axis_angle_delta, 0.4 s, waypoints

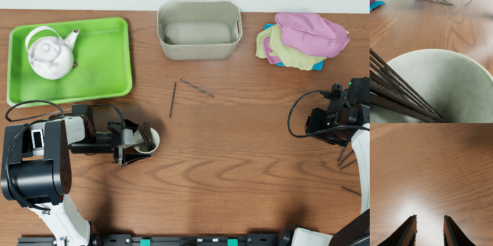R 299 -325 127, 29 6 -96, -31 -94 -15, 21. L 274 118 63, 6 -97 -23, -100 -6 0, 66. Camera 44 39 904, 33 -3 -94, -1 -100 3

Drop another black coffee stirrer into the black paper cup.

right position: 1.3 -7.5 0.6; rotation: -0.06 0.71 -0.70 9.7; gripper: 2.2
left position: 0.0 0.0 0.0; rotation: -0.34 0.94 -0.01 0.1; gripper: 6.5
